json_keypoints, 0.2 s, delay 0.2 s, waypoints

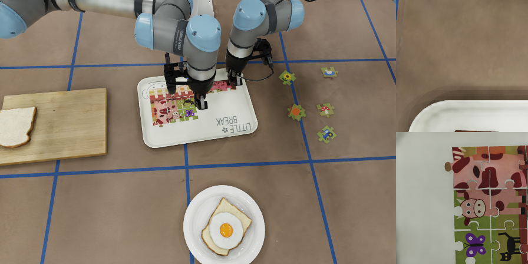R 414 35 71, 0 -1 -100, -100 -9 0, 0. L 303 163 17, 0 0 -100, 99 11 0, 0. Camera 852 -40 828, -41 8 -91, 8 100 5
{"right": {"points": [414.1, 35.5, 190.5, 423.6, 35.8, 70.5, 403.7, 34.0, 70.6]}, "left": {"points": [302.8, 163.1, 137.2, 312.7, 164.0, 17.2, 292.8, 161.7, 17.3]}}

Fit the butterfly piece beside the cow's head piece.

{"right": {"points": [413.6, 36.7, 192.2, 423.7, 37.2, 72.2, 403.7, 35.1, 72.2]}, "left": {"points": [303.0, 165.6, 136.3, 312.9, 166.4, 16.3, 293.0, 164.4, 16.3]}}
